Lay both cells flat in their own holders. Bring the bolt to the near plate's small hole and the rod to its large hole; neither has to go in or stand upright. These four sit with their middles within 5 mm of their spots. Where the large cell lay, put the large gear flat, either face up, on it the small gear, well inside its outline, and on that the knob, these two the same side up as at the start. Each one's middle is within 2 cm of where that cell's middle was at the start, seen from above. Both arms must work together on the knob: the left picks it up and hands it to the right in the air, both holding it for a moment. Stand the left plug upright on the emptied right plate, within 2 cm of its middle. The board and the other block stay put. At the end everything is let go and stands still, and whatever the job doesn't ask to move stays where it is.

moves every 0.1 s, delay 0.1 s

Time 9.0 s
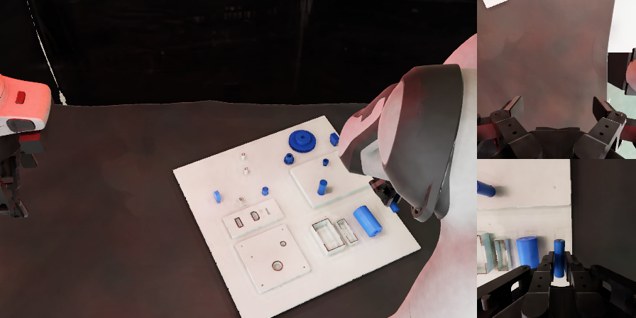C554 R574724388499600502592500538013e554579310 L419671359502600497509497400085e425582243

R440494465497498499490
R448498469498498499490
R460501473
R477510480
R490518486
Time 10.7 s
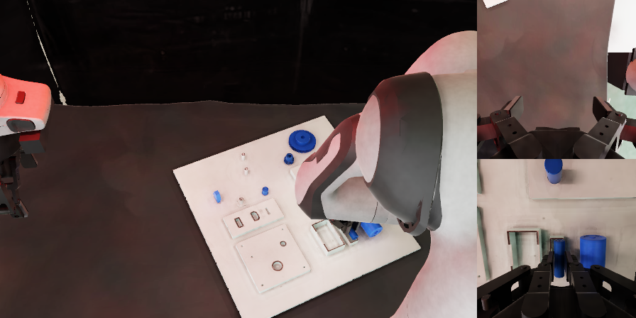C554 R555733378499600500591501541013e550579311 L419671359502600497509497400085e425582243

R499500498
hold
hold
hold
hold
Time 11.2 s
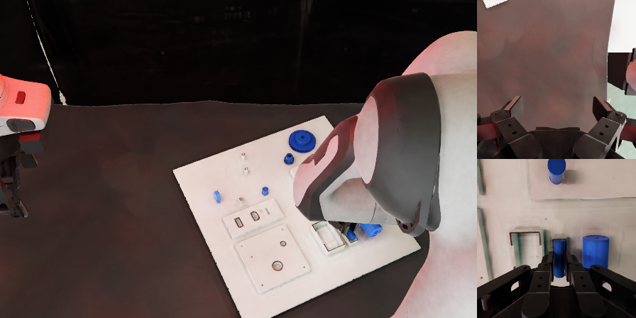C554 R554733378500600500591500540013e549579311 L419671359502600497509497400085e425582243

hold
hold
R501498499500499500514
R501498499500499500509
R500492500500500500509
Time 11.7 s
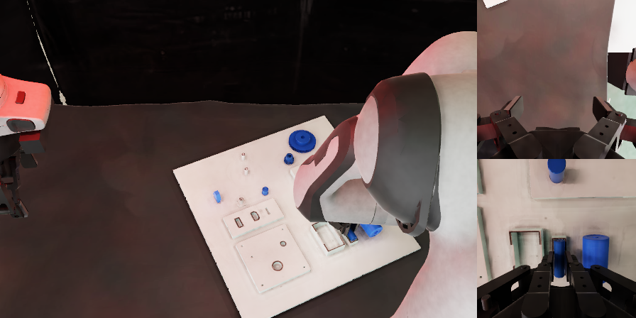C554 R554733377500600500591500541017e550579310 L419671359502600497509497400085e425582243

R500485500
R501475500
R502466498
R508467499499499500524
R515471501499498500524
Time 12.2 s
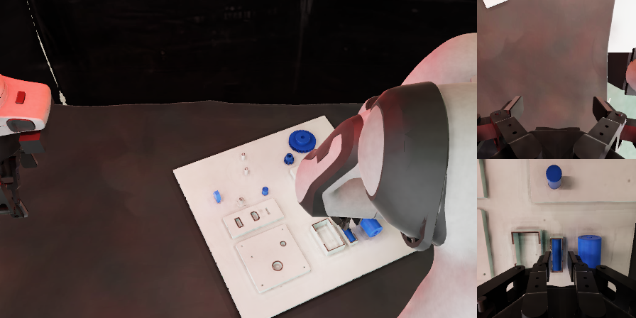C554 R555728379500600501591499541024e550578306 L419671359502600497509497400085e425582243

R522481504498497500520
R528489506498496501512
R528495507497496501500
R526498508497496501500
R517503506497497501500
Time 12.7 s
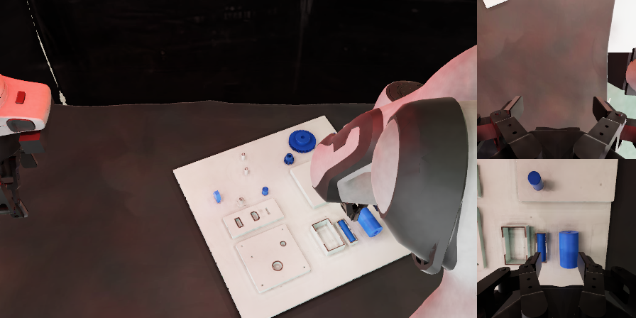C554 R562722381501600502591498542046e551576301 L419671359502600497509497400085e425582243

R510508505497497501500
R505511503497497501500
R504512503497498501500
R504509504498498501500
R504506506
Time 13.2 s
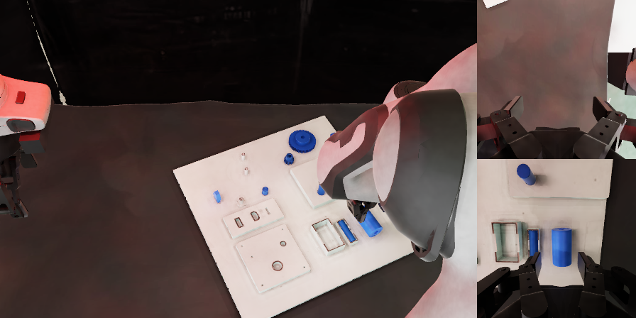C554 R565724381501600501590499543046e551577303 L419671359502600497509497400085e425582243

R504504507
R504503507
R503503506
R503503506
R503503505
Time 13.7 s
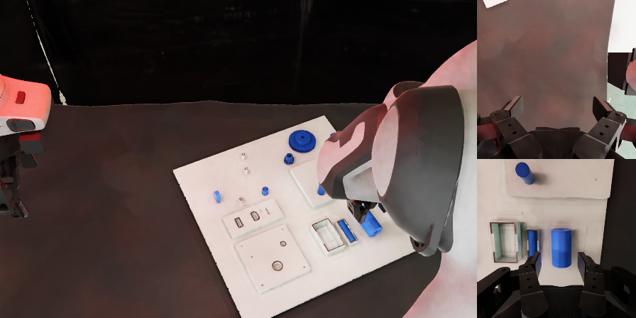C554 R565724381501600500590499544046e552577304 L419671359502600497509497400085e425582243

R502502504
R500501502
hold
hold
hold
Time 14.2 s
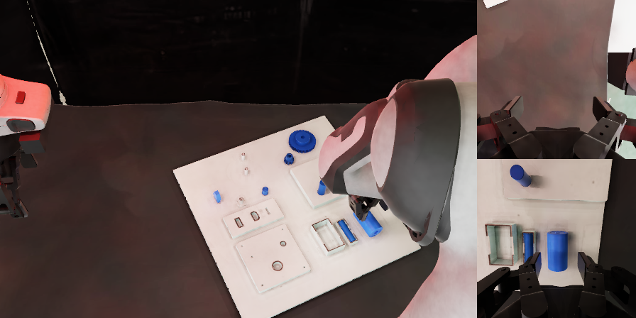C554 R566725382500600500589500545046e552578306 L419671359502600497509497400085e425582243

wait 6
R500504498
R500508498
R500516498
R500524498
R500526500
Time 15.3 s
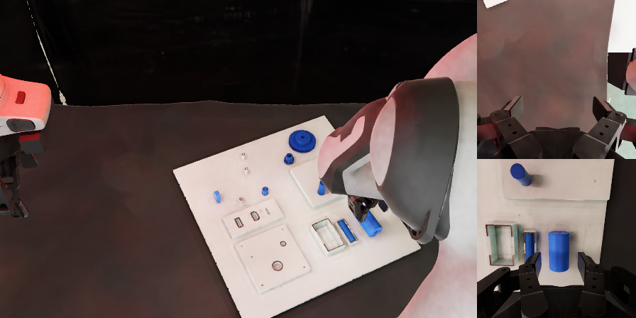C554 R565726382500600499590501544046e552578307 L419671359502600497509497400085e425582243

R500526501
R500521502
R501515503
R502509504
R502506505
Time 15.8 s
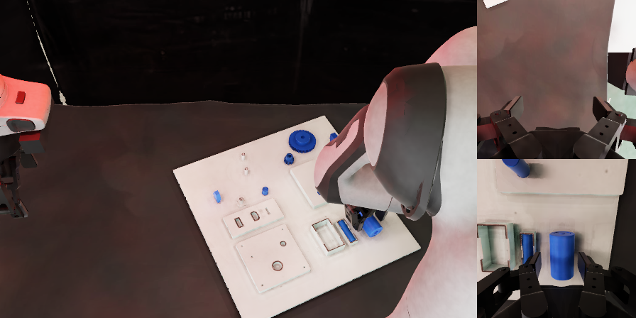C554 R565733381499600498590501544046e552580313 L419671359502600497509497400085e425582243

R502504505
R501504505
R501504505
R501504504
R501503502
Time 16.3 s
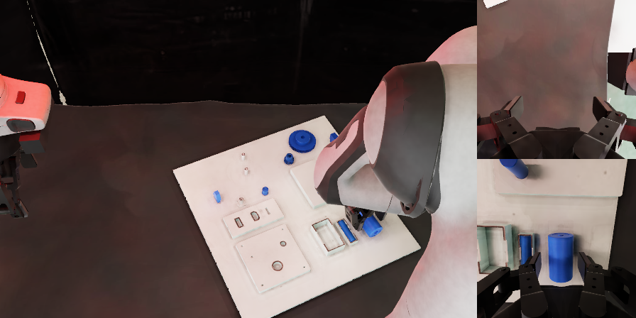C554 R565733381500600500589500545046e552581314 L419671359502600497509497400085e425582243

R501502502
hold
hold
hold
hold
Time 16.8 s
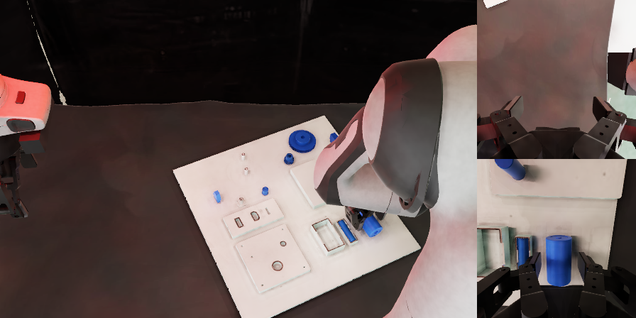C554 R565734382500600500589500545046e552581315 L419671359502600497509497400085e425582243

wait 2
R500500499500500500460
R500500499500500500460
R500500499500500500460
R500499499500500500467
R499493499500500500470
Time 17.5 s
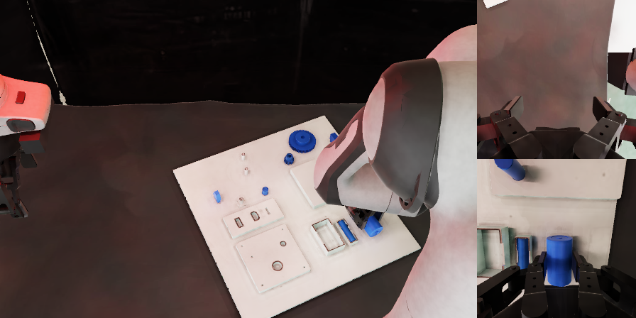C554 R566734382500600500589500545030e552581315 L419671359502600497509497400085e425582243

R499487499500500500470
R498476498500500500470
R497466497
R488465492
R479468488499501500490
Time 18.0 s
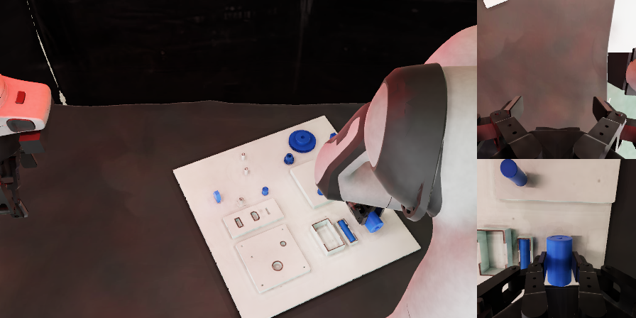C554 R565730383500600501589500545030e552580312 L419671359502600497509497400085e425582243

R467477482
R456486476498503499490
R452492474498504499490
R452494473498504499490
R462495477498504499490
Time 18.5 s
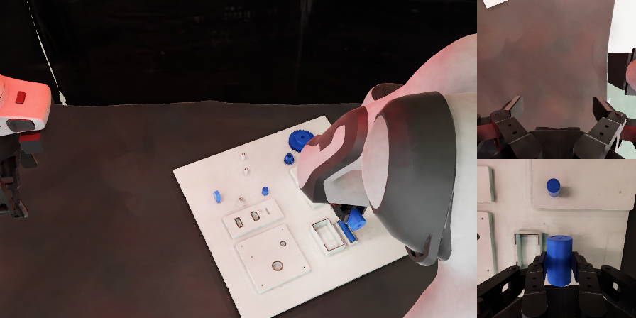C554 R553725380499600501590501544030e549577303 L419671359502600497509497400085e425582243

R471495481499503498490
R484499486499503498490
R492505489
R497508491
R499510493
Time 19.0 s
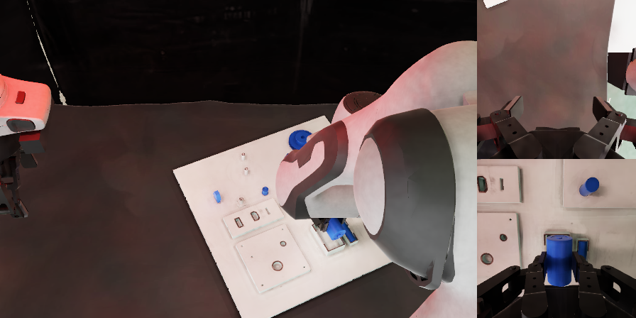C554 R545725376499600499591501542030e547576301 L419671359502600497509497400085e425582243

R498509495
R498507496
R498504497
R498502497
R498501497
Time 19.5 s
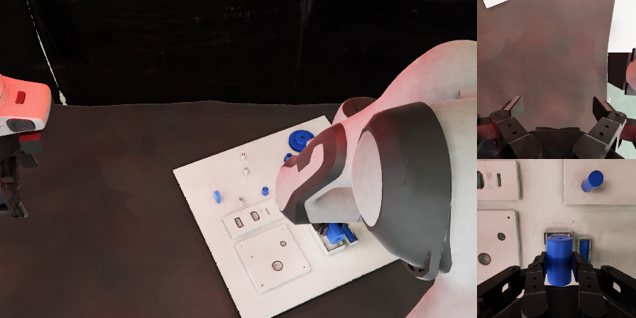C554 R545727375499600499591501542030e547577303 L419671359502600497509497400085e425582243

R498501497
R499501498
hold
hold
hold
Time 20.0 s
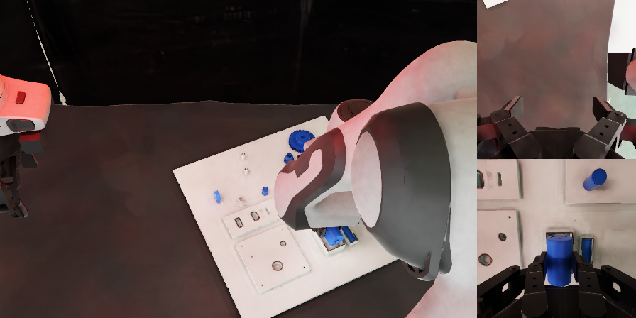C554 R544728374500600499591500541030e547577303 L419671359502600497509497400085e425582243

hold
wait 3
R500502500
R500504500
R500508500
R500511499
